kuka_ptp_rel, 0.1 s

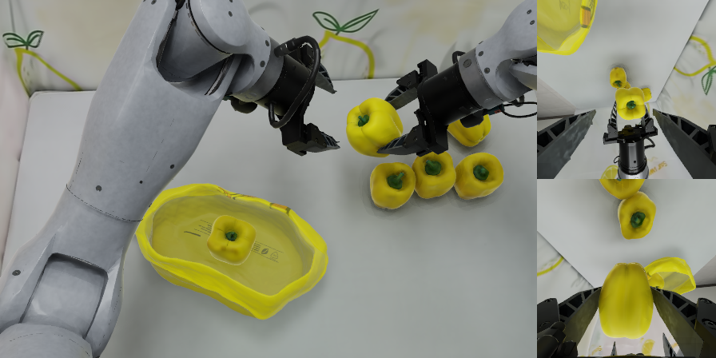R joints 18 -50 -53 -77 -105 3 -51, 469 -137 175, 1 64 -77, -99 9 7, 61. L joints 45 -75 -57 -86 -160 -37 88, 457 -60 241, 3 -65 -76, 100 -4 7, 83. Camera 86 51 833, 43 -2 -90, -5 -100 0

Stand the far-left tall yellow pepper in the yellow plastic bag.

R: PTP_REL {A1 0.01, A2 0.56, A3 0.12, A4 -0.45, A5 -1.02, A6 2.20, A7 0.25}
R: GRIP(42.4)
L: PTP_REL {A1 -1.30, A2 0.02, A3 1.45, A4 1.50, A5 -2.72, A6 -1.41, A7 -1.24}
